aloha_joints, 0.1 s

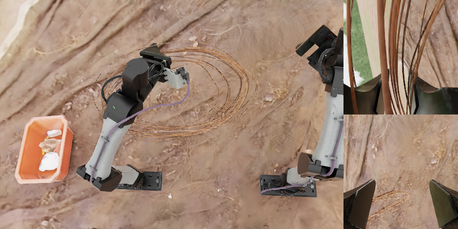R joints -10 95 120 -68 -9 35, 398 -333 684, 73 3 -68, -43 -75 -50, 87. L joints -29 87 110 -46 -8 80, 394 149 767, 86 -34 -38, -40 3 -92, 30. Camera -33 -64 1575, 25 18 -95, 4 -98 -18
[-0.514, 1.510, 1.915, -0.802, -0.131, 1.395, 0.34, -0.176, 1.663, 2.098, -1.188, -0.157, 0.603, 1.00]

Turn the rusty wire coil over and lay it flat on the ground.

[-0.490, 1.408, 1.867, -0.663, -0.033, 1.447, 0.00, -0.156, 1.676, 2.114, -1.151, -0.213, 0.661, 1.00]
